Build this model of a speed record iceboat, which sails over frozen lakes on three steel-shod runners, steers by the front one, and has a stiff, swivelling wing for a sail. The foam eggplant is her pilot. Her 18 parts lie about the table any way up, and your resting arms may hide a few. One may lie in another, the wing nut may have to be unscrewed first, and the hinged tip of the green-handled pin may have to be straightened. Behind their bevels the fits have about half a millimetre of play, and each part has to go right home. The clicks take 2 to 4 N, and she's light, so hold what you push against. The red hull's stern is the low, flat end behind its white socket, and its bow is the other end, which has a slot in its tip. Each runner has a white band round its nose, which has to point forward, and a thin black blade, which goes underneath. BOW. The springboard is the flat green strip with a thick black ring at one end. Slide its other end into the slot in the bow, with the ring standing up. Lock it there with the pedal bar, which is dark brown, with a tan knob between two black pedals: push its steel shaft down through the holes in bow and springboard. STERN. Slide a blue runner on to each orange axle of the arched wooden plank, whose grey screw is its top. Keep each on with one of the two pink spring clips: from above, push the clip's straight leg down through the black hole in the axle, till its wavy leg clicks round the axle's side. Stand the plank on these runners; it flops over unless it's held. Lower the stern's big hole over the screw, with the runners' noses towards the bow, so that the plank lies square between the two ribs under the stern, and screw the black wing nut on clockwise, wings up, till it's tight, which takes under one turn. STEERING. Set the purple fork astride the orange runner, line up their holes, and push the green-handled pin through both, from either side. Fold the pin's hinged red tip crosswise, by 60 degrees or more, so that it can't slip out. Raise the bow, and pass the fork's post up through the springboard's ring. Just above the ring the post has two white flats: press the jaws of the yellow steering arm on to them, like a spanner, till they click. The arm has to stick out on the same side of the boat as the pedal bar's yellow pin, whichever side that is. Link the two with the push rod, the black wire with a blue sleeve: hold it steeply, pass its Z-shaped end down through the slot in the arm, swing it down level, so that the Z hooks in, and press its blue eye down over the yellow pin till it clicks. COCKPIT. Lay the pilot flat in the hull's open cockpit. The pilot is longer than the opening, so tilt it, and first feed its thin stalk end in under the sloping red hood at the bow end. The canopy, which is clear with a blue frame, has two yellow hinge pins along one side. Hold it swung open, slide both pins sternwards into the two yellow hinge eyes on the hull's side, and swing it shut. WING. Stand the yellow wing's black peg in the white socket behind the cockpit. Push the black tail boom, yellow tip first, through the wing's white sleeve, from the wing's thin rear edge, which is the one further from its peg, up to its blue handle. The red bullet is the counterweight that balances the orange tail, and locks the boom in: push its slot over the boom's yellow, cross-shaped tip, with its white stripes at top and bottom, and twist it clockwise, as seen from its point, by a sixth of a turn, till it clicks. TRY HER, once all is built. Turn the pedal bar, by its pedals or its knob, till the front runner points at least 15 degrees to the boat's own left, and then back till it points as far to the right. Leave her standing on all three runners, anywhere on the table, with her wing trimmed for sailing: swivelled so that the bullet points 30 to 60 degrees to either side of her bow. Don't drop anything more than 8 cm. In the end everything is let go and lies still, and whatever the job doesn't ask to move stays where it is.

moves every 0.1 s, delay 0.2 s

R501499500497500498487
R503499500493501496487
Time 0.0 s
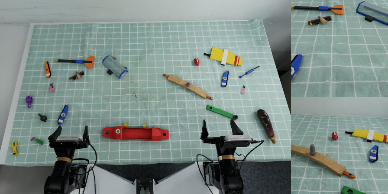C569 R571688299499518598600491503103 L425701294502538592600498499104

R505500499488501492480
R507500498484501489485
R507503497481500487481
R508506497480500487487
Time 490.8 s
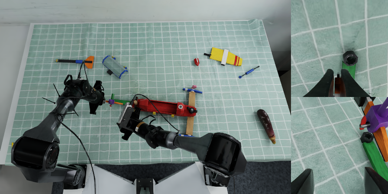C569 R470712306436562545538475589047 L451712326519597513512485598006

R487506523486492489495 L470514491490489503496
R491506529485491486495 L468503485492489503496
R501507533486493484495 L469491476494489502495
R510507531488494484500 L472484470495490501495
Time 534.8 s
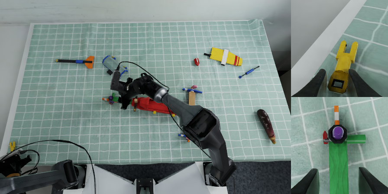C569 R469713330451587508516499599037 L350726270451549572586514549019

hold
hold
hold
R510496500500500499510 L502498504503498497490
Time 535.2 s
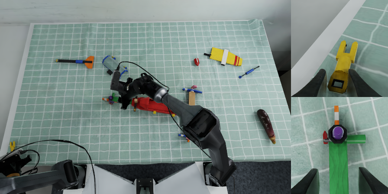C569 R469713330451587508516499599037 L350725270451549572586514549019

R521491499500500499510 L504496508505495494490
R533489498499500499515 L505493521507493493490
R539489497500499499510 L505491531509493492490
R539490496499499500505 L503490535509493493490
R537495493499499500510 L504490537508494495490
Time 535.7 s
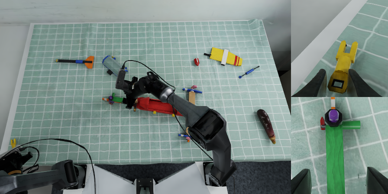C569 R476710330452587509517499599055 L352724274451549572585507553019

R536499491499500501510 L505489539507496497490
R536503489 L506489541506497498490
R525503493 L503491530505497499490
R518507496 L506491529504498500490
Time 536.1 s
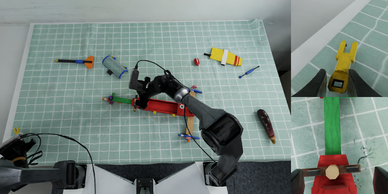C569 R492708327453588507516501599066 L356722289452547574583496556019

R516511496 L510491531504499501490
R518516494501501501500 L514490537504501501490
R513512496 L510492528503500501490
R504510500 L512492526503500502490
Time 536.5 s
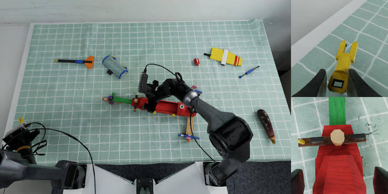C569 R499711325453588507516501599066 L360720300453546576583493556019

R498508502 L517492528503501502490
R496509503 L522491532503502502490
R496509502 L516492524502501503490
R497508501 L518492522502501503490
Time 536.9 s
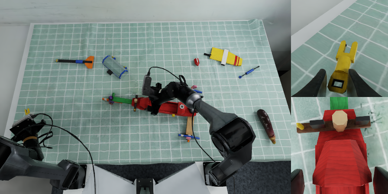C569 R501713324452588508517500599066 L366718310455544578584492553019

R497507500 L523492523502501503490
R497506500 L529492527502502504490
R497506500 L520493520501502503490
R497506500 L522492516501502504490
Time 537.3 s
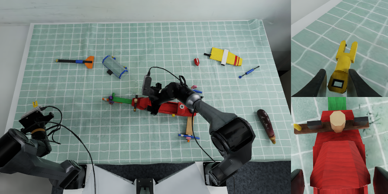C569 R501714325452587509517500599066 L373717317457543579586493551019

R497505500 L527493516501502504490
R498503500 L534494518501503503490
L524495512501502503490
L525495509501502503490
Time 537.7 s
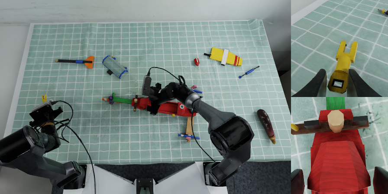C569 R500715325452587508518500598066 L385715324459541581588495547019

L531495509500503503490
L538494510501504504490
L527495507501502503490
L527496502500502503490
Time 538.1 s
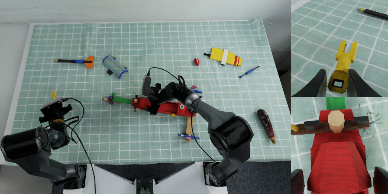C569 R500715325452587508518500598066 L396714328463540584591497542019

L532496500500503503490
L539496500500504503490
L528497499499503503490
L527498496499503503490
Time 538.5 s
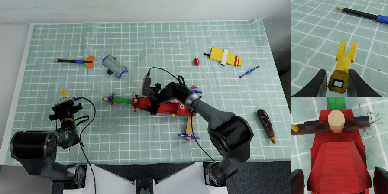C569 R500715325452587508518500598066 L408714329466540585593499537019

L531499494499503503490
L538500491498504503490
L527499493499503503490
L527499491498503503490
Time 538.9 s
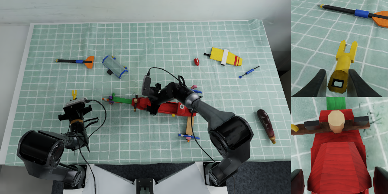C569 R500715325452587508518500598066 L420714327470541586595502532019

L531500488498504502490
L538501485497506502490
L528501489498504502490
L528501488497504502490
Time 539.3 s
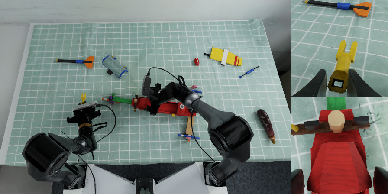C569 R500715325452587508518500598066 L430714322474542587596506526019

L532502485497505502490
L536504482496506503490
L528503486496504502490
L526503491496504503490
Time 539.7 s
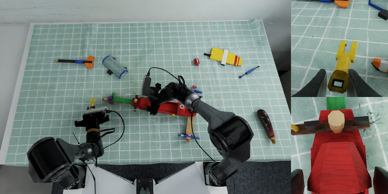C569 R500715325452587508518500598066 L440715317479545587598509519019

L525504494496504503490
L526503496496505503490
L522504497497504503490
L518504498497503503490
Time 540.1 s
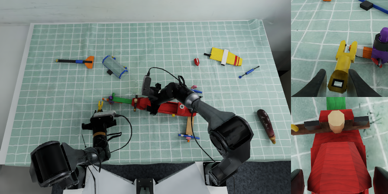C569 R500715325452587508518500598066 L448715315483548586598511514019

L515504498497502503490
L511503502498502502490
L508503505
L507503507
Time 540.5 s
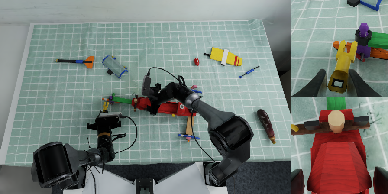C569 R500715325452587508518500598066 L452716314484549586599513511019

L508502509
L508501509
L506501507
L505502504
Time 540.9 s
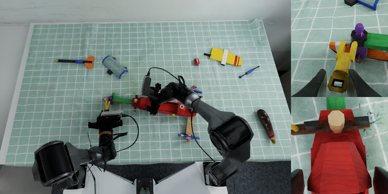C569 R500715325452587508518500598066 L453716316485550585599513510019

L504502503
L504502502
L504501502
L504501502
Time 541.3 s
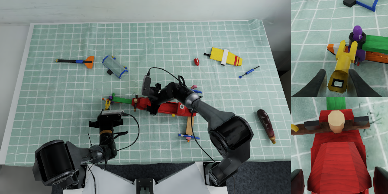C569 R500715325452587508518500598066 L454716316485550585599513510019

L503501502
L502501501
hold
hold
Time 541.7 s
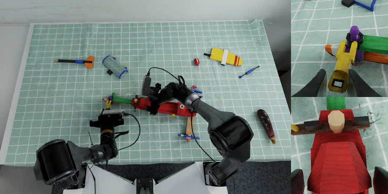C569 R500715325452587508518500598066 L455716317485550585599514510019

hold
R498504501
R495507501500499500500
R494510502
R493509502501498500500
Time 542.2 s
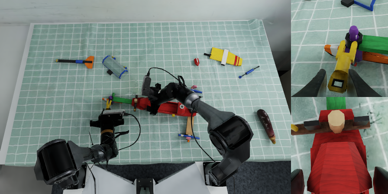C569 R500717325452587508517501598066 L455717317485550585599514509019

R493507503
R494505503
R495502504
R495502504
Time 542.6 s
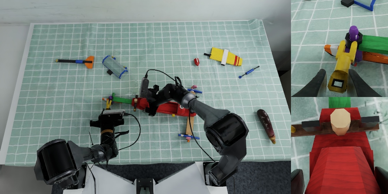C569 R498720324453588507516501599066 L455717317485550585599514509019

R494503504
R495502503
R497499503
R498497503
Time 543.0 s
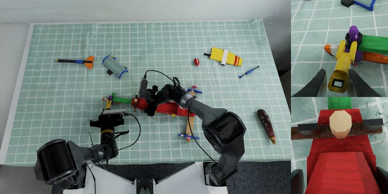C569 R497722325453588507516501599066 L455717317485550585599514509019

R498497503
R498497503
R498497503
R499498502
R499499502
hold
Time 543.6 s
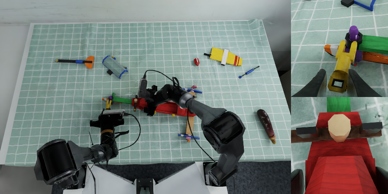C569 R497722325452588507516500599066 L455717317485550585599514509019

R500499500500500500478
R500500500500500500478
R500500500500500500488
R500500500500500500487
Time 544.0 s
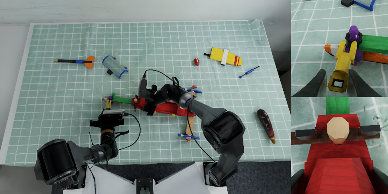C569 R496722326452587508516500599058 L455717317485550585599514509019

R500500500500500500487
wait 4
L501498501499501501490
L503496502499503501490
L503497502
L502496501
L501496501
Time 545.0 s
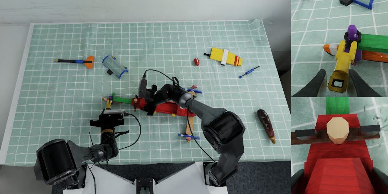C569 R496722326452587508516500599058 L455717317485551585598517507019

L501496501
L501496501
L501496501
L500497501
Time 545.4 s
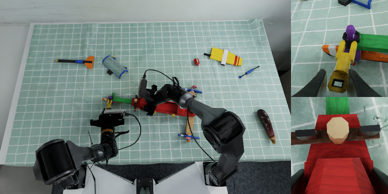C569 R496722326452587508516500599058 L455717317486551585598517507019

hold
hold
hold
hold
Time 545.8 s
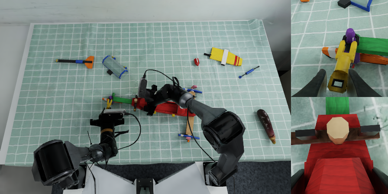C569 R496722326452587508516500599058 L455716318486551585599515507019

L500501501499499499505
L500501503
L501502503
L501504502
L501503501
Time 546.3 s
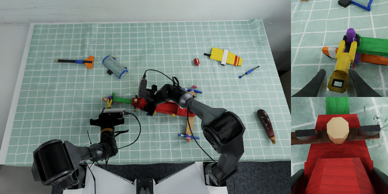C569 R496722326452587508516500599058 L455716318486551585599515507019

L500503500
L499504500
L499504500
L499504500
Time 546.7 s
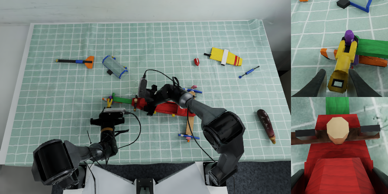C569 R496722326452587508516500599058 L456716318487551585599514507019

L499504499
L499503500
hold
hold
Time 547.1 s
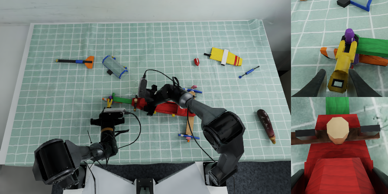C569 R496722326452587508516500599058 L456717318487551585599514507019

hold
L500501501
L500501502501500500500
L500501503
L500500504
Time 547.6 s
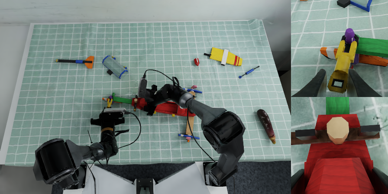C569 R496722326452587508516500599058 L456717319486551585599514507019

L501500505
L501500506
L502500504
L501500502
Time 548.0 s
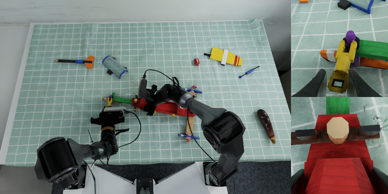C569 R496722326452587508516500599058 L456717320486550585599514508019

hold
hold
L501500504
L501500507
L502500509
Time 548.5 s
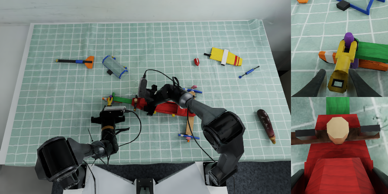C569 R497722326452587508516500599058 L456717321486550585599514508019

L502500510499501501500
L501500507
L501500507
L501500507500500501500
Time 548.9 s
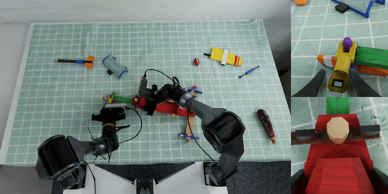C569 R497722326452587508517500599058 L456717324487551585599514507019

L501500507
R500500498 L501500507
R499500498 L501500508500500502500
R499500497 L501500507
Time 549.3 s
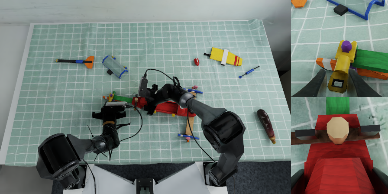C569 R497721327452587509518500598058 L457717326487551585599515507019

R499501496 L500500504
R498501496500497500490 L500500502
R499501495500497500490
R499501495500497500490
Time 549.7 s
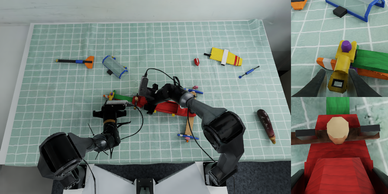C569 R497721327452587510519499598058 L457717327486551585598516507019

R499501496500497499490
R499501496500497499490
R499501496500497499490
R499500496
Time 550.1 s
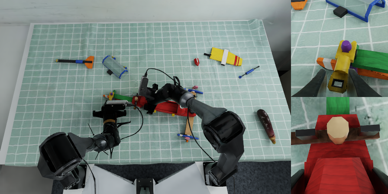C569 R497721328451587510519499598058 L457717327486551585598516507019

R499500496
R499500496
R499500496
R499500496
R499500497
R499500497
R499500497
R499500497
R499500497
R499501497
R500500497
R500500497
R499501497 L500500498
R499500497 L499500495500499500500
R500501497 L499500495
R500500497 L500500496500499500517
R500500498 L500500497500500500517
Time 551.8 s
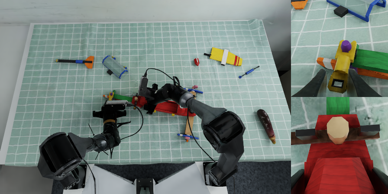C569 R497721327452587510519499598058 L457717327485551585598516508019

R502500502 L500499498500500500509
R508500518500513502490 L500498499
R509499521500514502490 L501498498
R508499518500513502490 L501498499
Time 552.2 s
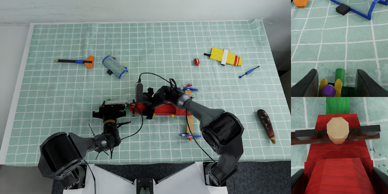C569 R494722321452588502504500600058 L456717327484551585598517508035

R506500515500512501490 L501498499
R504500512500510501490 L501498499
R501500508500507501490 L501498499
R500500505500505501490
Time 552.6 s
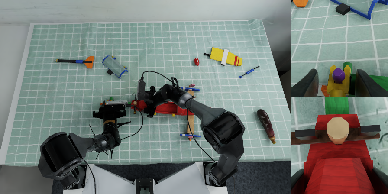C569 R496722324452588505511500599058 L457717326484551584598517508035

R499500503
hold
hold
R499500500500500500517
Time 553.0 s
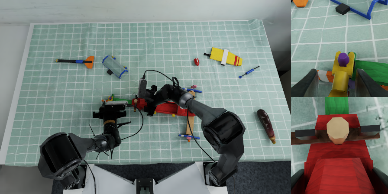C569 R496722325452587507514500599058 L457717326484551584598517508035

R499500500500500500517
R499500499500499500511
R499500495
R499500495498497500500
